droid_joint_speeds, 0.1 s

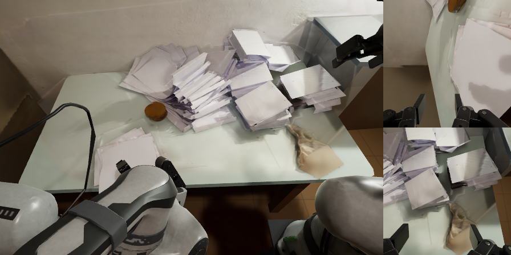R joints -5 -63 -7 -160 -2 125 -9, 349 -415 402, 47 0 -88, -2 -100 -1, 88. L joints -6 -44 -97 -166 5 123 -47, 189 191 145, 69 59 -42, -25 -36 -90, 46. Camera -101 -2 715, 62 -1 -78, -1 -100 1

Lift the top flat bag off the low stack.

[0.00, 0.00, 0.00, 0.00, 0.00, 0.00, 0.00, 0.00, 0.56, -0.13, -1.17, 0.36, -0.36, -0.10, -0.21, 0.51]
